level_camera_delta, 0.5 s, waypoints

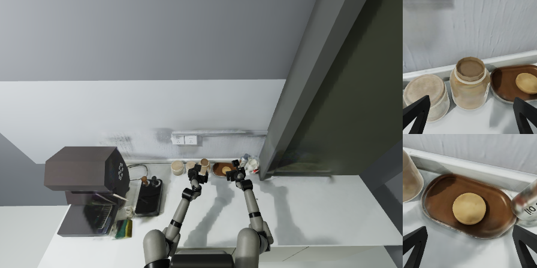R 220 1107 700, -23 61 76, 95 -1 30, 89. L -10 1054 674, 26 33 91, 96 0 -27, 89. Camera 1227, 0 72 70, 100 0 0

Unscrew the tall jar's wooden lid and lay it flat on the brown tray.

done
